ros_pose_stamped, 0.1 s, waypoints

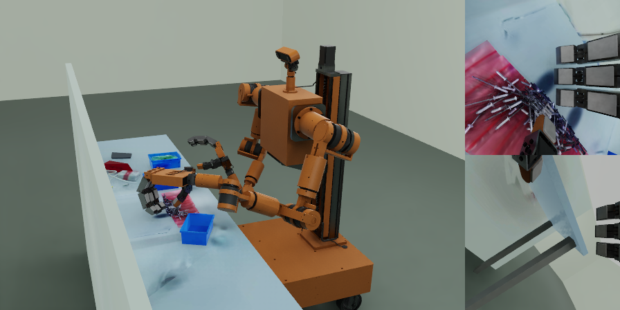R 347 -418 -72, 93 4 -37, -4 100 3, 114, tips -129 -30 147, -226 -162 111, -204 -195 108, -175 -220 96. L 655 259 24, -8 11 -99, 99 15 -6, 34, tips -134 63 125, -130 103 125, -105 128 125, -81 152 113. Base. Camera 999 1956 858, -32 -88 -34, -94 34 0
right_pose: {position: {x: 0.3469, y: -0.4176, z: -0.0720}, orientation: {x: -0.008, y: 0.826, z: 0.021, w: 0.563}}
right_gripper: {position: 0.1140}
right_thumb: {thumb_x: -0.1285, thumb_y: -0.0303, thumb_z: 0.1471}
right_index: {index_x: -0.2265, index_y: -0.1623, index_z: 0.1110}
right_middle: {middle_x: -0.2040, middle_y: -0.1951, middle_z: 0.1078}
right_ring: {ring_x: -0.1754, ring_y: -0.2204, ring_z: 0.0958}
left_pose: {position: {x: 0.6549, y: 0.2587, z: 0.0239}, orientation: {x: -0.653, y: -0.754, z: -0.017, w: 0.066}}
left_gripper: {position: 0.0343}
left_thumb: {thumb_x: -0.1336, thumb_y: 0.0633, thumb_z: 0.1254}
left_index: {index_x: -0.1304, index_y: 0.1029, index_z: 0.1249}
left_middle: {middle_x: -0.1054, middle_y: 0.1284, middle_z: 0.1245}
left_ring: {ring_x: -0.0810, ring_y: 0.1522, ring_z: 0.1131}
base: {forward: 0.0000, left: 0.0000, turn_left: 0.000}

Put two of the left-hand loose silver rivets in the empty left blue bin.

right_pose: {position: {x: 0.3471, y: -0.4171, z: -0.0727}, orientation: {x: -0.008, y: 0.827, z: 0.021, w: 0.562}}
right_thumb: {thumb_x: -0.1289, thumb_y: -0.0298, thumb_z: 0.1473}
right_index: {index_x: -0.2254, index_y: -0.1617, index_z: 0.1119}
right_middle: {middle_x: -0.2030, middle_y: -0.1944, middle_z: 0.1087}
right_ring: {ring_x: -0.1751, ring_y: -0.2202, ring_z: 0.0961}
left_pose: {position: {x: 0.6546, y: 0.2592, z: 0.0247}, orientation: {x: -0.653, y: -0.754, z: -0.017, w: 0.066}}
left_gripper: {position: 0.0331}
left_thumb: {thumb_x: -0.1334, thumb_y: 0.0616, thumb_z: 0.1270}
left_index: {index_x: -0.1296, index_y: 0.1021, index_z: 0.1248}
left_middle: {middle_x: -0.1062, middle_y: 0.1293, middle_z: 0.1248}
left_ring: {ring_x: -0.0807, ring_y: 0.1518, ring_z: 0.1130}
base: {forward: -0.0001, left: 0.0000, turn_left: 0.000}
